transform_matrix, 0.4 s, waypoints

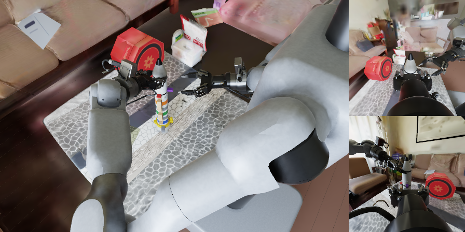R 388 -60 332, 84 47 -26, 49 -87 -1, 84. L 462 -19 370, 11 -88 -46, -99 -12 -1, 56. Camera 28 449 992, 36 -46 -82, -79 -62 0
right matrix: 0.228 0.485 0.844 0.388 0.121 -0.874 0.470 -0.060 0.966 -0.005 -0.258 0.332; gripper: 0.084
left matrix: 0.044 -0.992 0.114 0.462 -0.461 -0.122 -0.879 -0.019 0.886 -0.014 -0.463 0.370; gripper: 0.056

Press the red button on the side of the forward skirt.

right matrix: 0.228 0.485 0.844 0.388 0.120 -0.874 0.470 -0.060 0.966 -0.005 -0.258 0.332
left matrix: 0.046 -0.992 0.116 0.463 -0.463 -0.124 -0.878 -0.017 0.885 -0.013 -0.465 0.370; gripper: 0.076
